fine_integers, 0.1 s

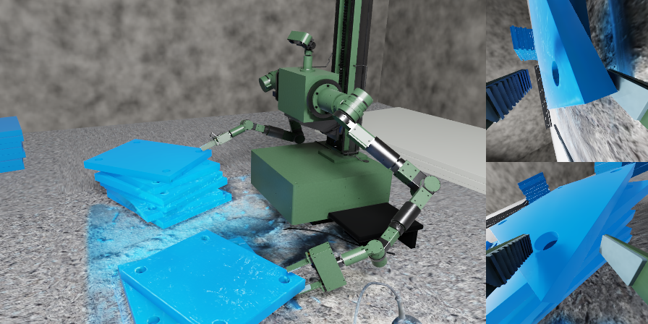R 397 -394 245, 93 1 -37, -11 -94 -31, 86. L 354 653 95, 86 -28 -42, -40 13 -91, 86. Camera 938 1742 965, -32 -88 -34, -94 34 0
39739,-39433,24473,-24143,4003,-16391,8598,35425,65345,9543,-13098,17989,-11508,8600

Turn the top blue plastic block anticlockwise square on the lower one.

39753,-39448,24490,-24138,4001,-16399,8589,35334,65308,9433,-13096,17977,-11507,8600
